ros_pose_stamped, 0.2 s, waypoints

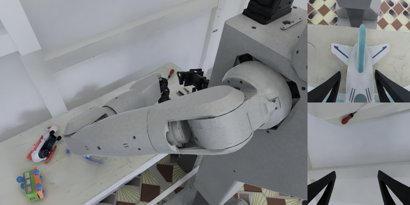R 468 -147 175, 94 -17 -30, 22 96 17, 74. L 340 44 52, -40 -4 -91, -9 100 0, 62. Camera -145 481 945, 53 -37 -76, -58 -82 0
right_pose: {position: {x: 0.4678, y: -0.1465, z: 0.1747}, orientation: {x: 0.142, y: 0.792, z: 0.002, w: 0.593}}
right_gripper: {position: 0.0744}
left_pose: {position: {x: 0.3404, y: 0.0443, z: 0.0515}, orientation: {x: 0.043, y: -0.978, z: 0.009, w: 0.206}}
left_gripper: {position: 0.0617}

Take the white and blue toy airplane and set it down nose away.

right_pose: {position: {x: 0.4681, y: -0.1466, z: 0.1749}, orientation: {x: 0.142, y: 0.792, z: 0.002, w: 0.593}}
right_gripper: {position: 0.0762}
left_pose: {position: {x: 0.3607, y: 0.0448, z: 0.0933}, orientation: {x: 0.045, y: -0.979, z: 0.012, w: 0.201}}
left_gripper: {position: 0.0628}
